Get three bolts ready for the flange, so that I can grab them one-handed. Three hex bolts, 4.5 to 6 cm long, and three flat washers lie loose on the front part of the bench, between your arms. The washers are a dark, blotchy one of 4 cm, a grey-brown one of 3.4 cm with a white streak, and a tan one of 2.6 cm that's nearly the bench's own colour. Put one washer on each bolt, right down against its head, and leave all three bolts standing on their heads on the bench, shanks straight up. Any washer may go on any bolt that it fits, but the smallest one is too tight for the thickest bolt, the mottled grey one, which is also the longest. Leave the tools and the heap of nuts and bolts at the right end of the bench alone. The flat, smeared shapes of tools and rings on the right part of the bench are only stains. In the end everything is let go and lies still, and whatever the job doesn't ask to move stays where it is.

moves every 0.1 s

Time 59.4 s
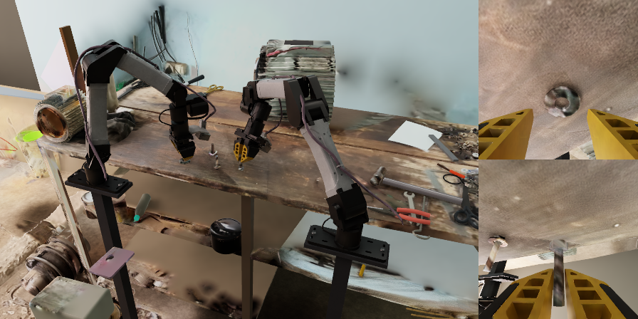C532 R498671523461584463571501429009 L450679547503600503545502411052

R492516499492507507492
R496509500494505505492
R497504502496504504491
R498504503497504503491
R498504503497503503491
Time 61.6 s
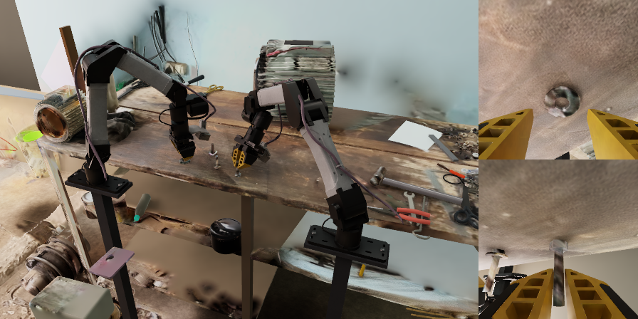C532 R496676523454580461565500424011 L450679547503600503545502411052

R501503498503498496519
R501502498502498497515
R500498500
R500496502
R499495503
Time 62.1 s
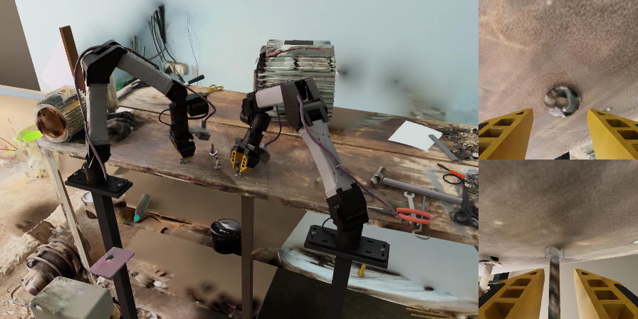C532 R496678522458582462567499425028 L450679547503600503545502411052

R499495502
R499495503
R499495502
R499495502
R499496502
R499496502
R500497501
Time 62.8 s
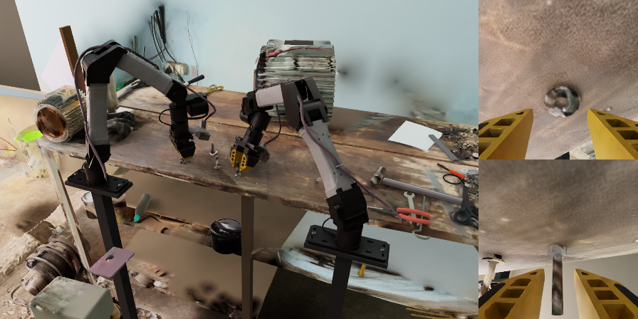C532 R496677523458583462567500425028 L450679547503600503545502411052

hold
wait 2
R506493505 L500505498500500501500
R513487511 L501510497499501502500
R526476510505496497500 L500512496498501503500
R539471506508492494500 L499515496498501504500
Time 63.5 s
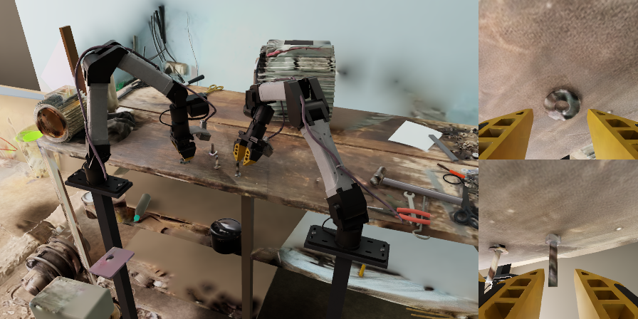C532 R501672523460583460567497426028 L450680547503600504545502411052

R547472487514484489500 L499515496498501504500
R548469476521478487500 L499514496498501504500
R552473464524474484507 L498511496498501504500
R555479461524473482507 L498509497498501503500
R555485459524473482507 L498506497
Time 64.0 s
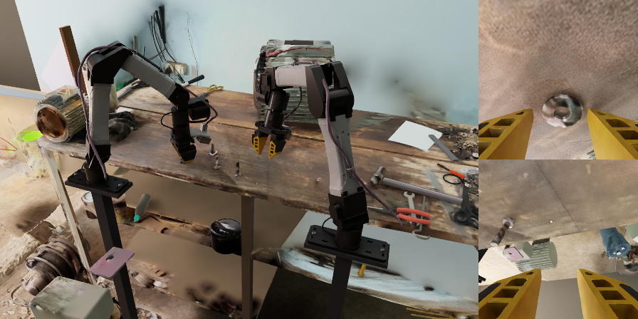C532 R517658512478594473581503442034 L450683547501600503545502411052

R555487460523473482500 L498505496
R550491467521476484500 L498505496
R543495473519479486500 L498505496
R531507484513485489500 L498505496
R521515491508489491500 L498505496
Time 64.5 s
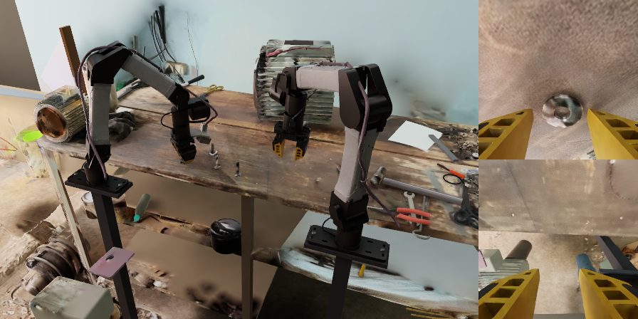C532 R534651497495600499594504467038 L450683547501600503545502411052

R513516497503493493500 L498505496
R509512498500495494500 L498505497
R505508500501497495500 L498504497
R504507500501498496500 L499503498
R504507500500498496500 L500501498
